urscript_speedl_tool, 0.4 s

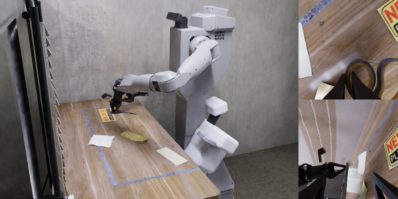R -199 733 2065, -68 0 -73, -13 98 12, 64. L -240 744 1795, -28 96 9, 29 0 96, 9. Camera 874, 0 34 94, 100 0 0

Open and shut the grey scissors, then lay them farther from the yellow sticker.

speedl(in_tool([-0.097, -0.006, 0.102, 0.03, -0.27, 0.17]), a=5) # right
rq_move(85) # right
speedl(in_tool([-0.006, 0.006, 0.003, -0.01, -0.01, 0.01]), a=5) # left
rq_move(255) # left
